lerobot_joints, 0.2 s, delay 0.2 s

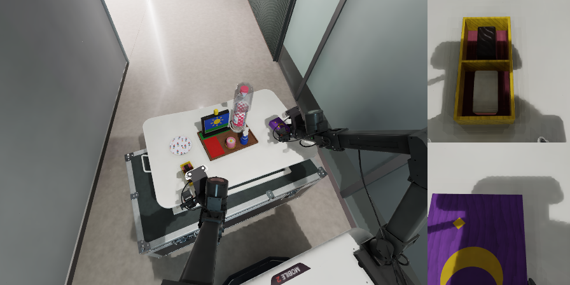R joints 2 113 64 10 -4 -3, 518 -269 45, 76 10 -64, 13 -99 0, 53. L joints -29 99 48 7 -28 -24, 406 169 46, 76 10 -64, 13 -99 0, 61. Camera 142 209 709, 52 -20 -83, -37 -93 0
{"right_j1.pos": 2.0, "right_j2.pos": 112.6, "right_j3.pos": 64.3, "right_j4.pos": 10.3, "right_j5.pos": -3.6, "right_j6.pos": -3.3, "right_grip.pos": 61, "left_j1.pos": -29.1, "left_j2.pos": 98.6, "left_j3.pos": 47.6, "left_j4.pos": 7.2, "left_j5.pos": -27.7, "left_j6.pos": -24.1, "left_grip.pos": 69}

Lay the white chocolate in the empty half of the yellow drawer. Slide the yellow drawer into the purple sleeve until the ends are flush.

{"right_j1.pos": 2.0, "right_j2.pos": 112.6, "right_j3.pos": 64.3, "right_j4.pos": 10.3, "right_j5.pos": -3.6, "right_j6.pos": -3.3, "right_grip.pos": 14, "left_j1.pos": -26.2, "left_j2.pos": 105.2, "left_j3.pos": 50.3, "left_j4.pos": 11.8, "left_j5.pos": -25.5, "left_j6.pos": -22.1, "left_grip.pos": 71}
